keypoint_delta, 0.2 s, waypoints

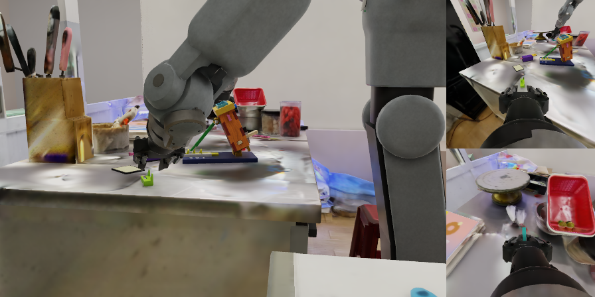R -12 181 1674, -11 76 64, 99 0 17, 13. L -145 187 828, -30 53 79, 95 6 32, 33. Camera 236, 0 18 98, 100 0 0

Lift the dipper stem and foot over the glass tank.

R501500501512501502485501497 L495508493505488509498495503
